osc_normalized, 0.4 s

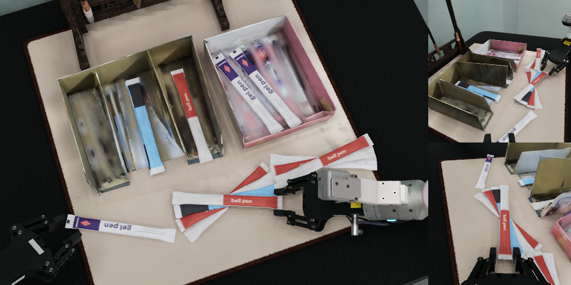R 372 -120 28, 33 80 -50, 94 -32 12, 26. L 401 204 122, 41 -79 -46, -89 -46 0, 27. Camera 179 49 1000, 31 -9 -95, -28 -96 0

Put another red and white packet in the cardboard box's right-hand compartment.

[0.003, 0.004, -0.004, -0.004, -0.004, -0.010, 0.62, 0.000, 0.000, 0.000, 0.000, 0.000, 0.000, 0.24]
